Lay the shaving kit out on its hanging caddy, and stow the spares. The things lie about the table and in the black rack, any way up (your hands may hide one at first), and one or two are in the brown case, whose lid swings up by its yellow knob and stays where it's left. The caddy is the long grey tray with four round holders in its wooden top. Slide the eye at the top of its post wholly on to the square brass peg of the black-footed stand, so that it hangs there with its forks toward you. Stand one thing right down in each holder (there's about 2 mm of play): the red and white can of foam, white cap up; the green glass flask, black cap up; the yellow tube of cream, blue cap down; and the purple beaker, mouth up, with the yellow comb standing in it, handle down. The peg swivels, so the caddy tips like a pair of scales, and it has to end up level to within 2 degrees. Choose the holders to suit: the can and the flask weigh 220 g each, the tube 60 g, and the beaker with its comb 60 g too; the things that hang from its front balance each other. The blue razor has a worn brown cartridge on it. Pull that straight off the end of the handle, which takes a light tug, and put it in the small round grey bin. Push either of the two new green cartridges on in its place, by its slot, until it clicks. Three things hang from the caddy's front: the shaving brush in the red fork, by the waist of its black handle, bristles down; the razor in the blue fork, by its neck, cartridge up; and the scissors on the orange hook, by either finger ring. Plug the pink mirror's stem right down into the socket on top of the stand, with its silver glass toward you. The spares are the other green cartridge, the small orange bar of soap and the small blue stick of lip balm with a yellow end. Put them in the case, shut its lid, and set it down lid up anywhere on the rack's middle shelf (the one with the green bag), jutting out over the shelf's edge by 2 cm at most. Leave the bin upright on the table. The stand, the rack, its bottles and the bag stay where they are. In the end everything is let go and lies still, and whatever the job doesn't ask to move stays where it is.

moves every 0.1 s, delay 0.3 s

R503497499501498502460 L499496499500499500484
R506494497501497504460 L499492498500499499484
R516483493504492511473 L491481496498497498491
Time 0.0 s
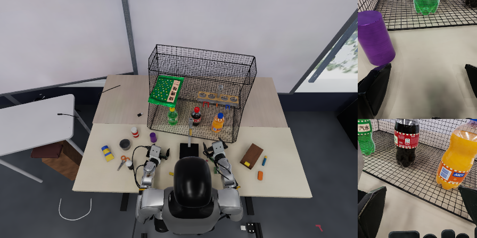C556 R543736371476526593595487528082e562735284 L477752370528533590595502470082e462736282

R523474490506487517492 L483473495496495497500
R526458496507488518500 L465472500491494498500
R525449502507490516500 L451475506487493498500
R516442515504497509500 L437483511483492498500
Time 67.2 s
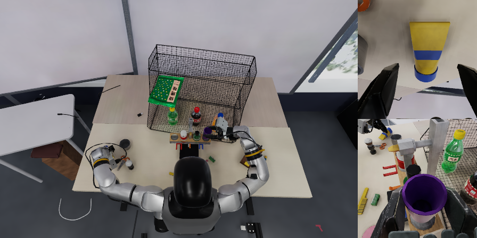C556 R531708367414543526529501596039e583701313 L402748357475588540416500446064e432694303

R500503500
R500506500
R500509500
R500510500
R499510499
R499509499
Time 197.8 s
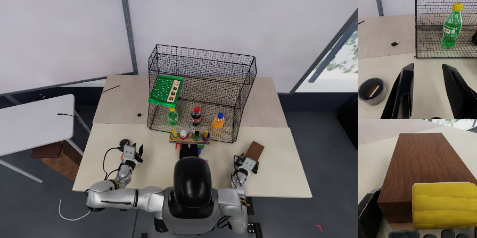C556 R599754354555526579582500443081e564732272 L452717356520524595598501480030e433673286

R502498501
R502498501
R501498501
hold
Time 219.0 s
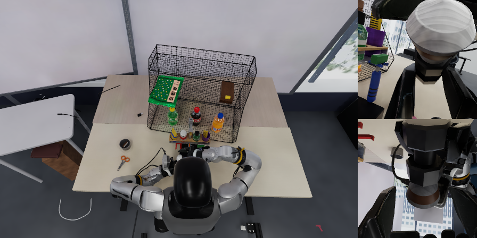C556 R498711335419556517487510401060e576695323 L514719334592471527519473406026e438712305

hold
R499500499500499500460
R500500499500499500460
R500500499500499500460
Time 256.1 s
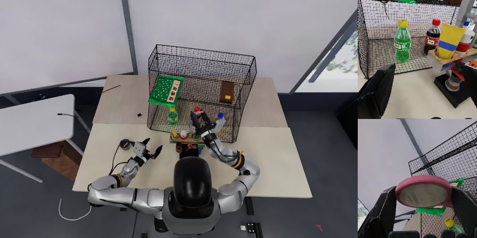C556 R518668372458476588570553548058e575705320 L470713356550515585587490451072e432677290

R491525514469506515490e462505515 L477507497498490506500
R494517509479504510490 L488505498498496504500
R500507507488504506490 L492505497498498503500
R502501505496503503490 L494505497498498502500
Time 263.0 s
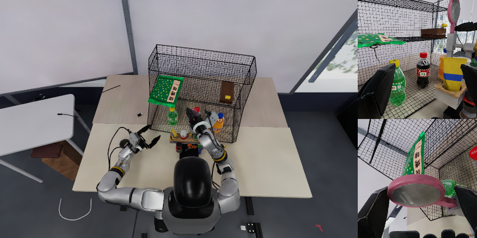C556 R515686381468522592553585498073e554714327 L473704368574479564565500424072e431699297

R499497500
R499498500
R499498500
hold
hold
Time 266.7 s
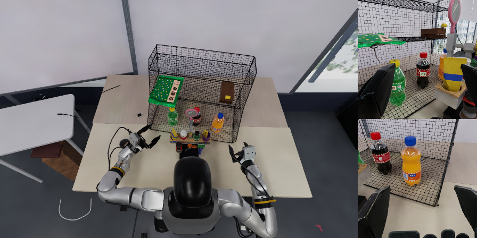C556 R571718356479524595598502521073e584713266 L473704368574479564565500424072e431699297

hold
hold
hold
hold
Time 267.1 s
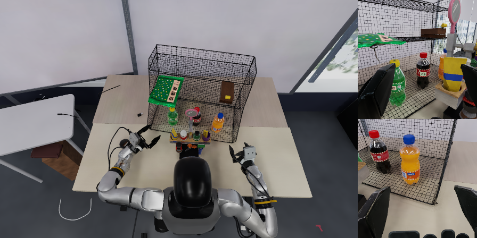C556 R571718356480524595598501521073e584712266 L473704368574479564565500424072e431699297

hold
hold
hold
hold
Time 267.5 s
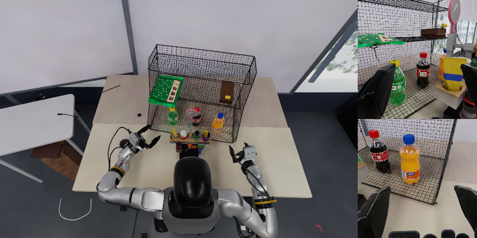C556 R571718356480525595598501521073e584712266 L473704368574479564565500424072e431699297

hold
hold
hold
hold
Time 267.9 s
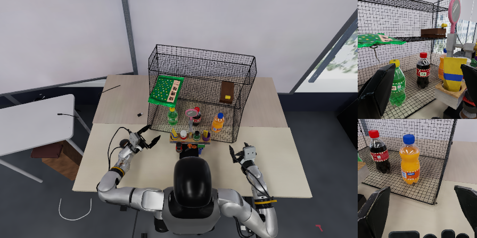C556 R571718356480525595598501521073e584712266 L473704368574479564565500424072e431699297

hold
hold
hold
hold
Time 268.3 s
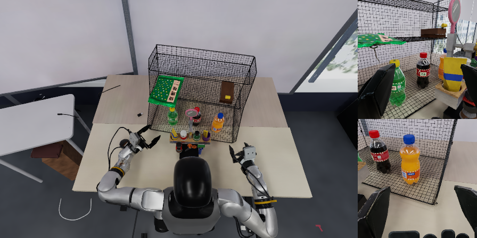C556 R571718356480525595598501521073e584712266 L473704368574479564565500424072e431699297

done
